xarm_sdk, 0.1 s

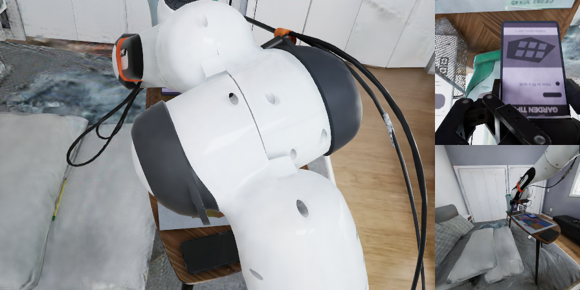R 754 150 128, 60 -1 -80, 0 100 -2, 75. Camera -111 202 702, 70 -15 -70, -12 -99 10
arm.set_servo_cartesian([753.7, 149.8, 128.4, -178.8, 36.9, -179.3])
arm.set_gripper_position(721)

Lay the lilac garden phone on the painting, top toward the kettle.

arm.set_servo_cartesian([729.4, 145.6, 132.1, -179.8, 36.1, -180.9])
arm.set_gripper_position(597)
